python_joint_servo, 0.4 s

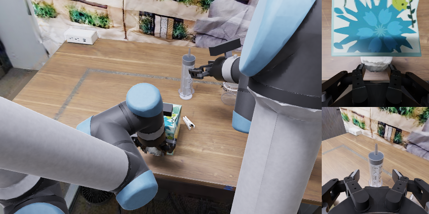R joints -183 -66 124 -200 -54 -25, 610 2 189, 66 56 -50, 64 -76 1, 72. L joints -231 -95 150 -154 -79 -49, 344 110 55, 24 0 -97, -3 -100 0, 46. Camera -119 0 713, 70 13 -70, 18 -98 -1
right.servo_j([-3.189, -1.154, 2.167, -3.494, -0.943, -0.433])
right.gripper.move(0.072)
left.servo_j([-4.034, -1.658, 2.619, -2.695, -1.385, -0.847])
left.gripper.move(0.046)

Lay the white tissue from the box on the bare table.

left.servo_j([-4.137, -1.770, 2.700, -2.640, -1.370, -0.947])
left.gripper.move(0.006)
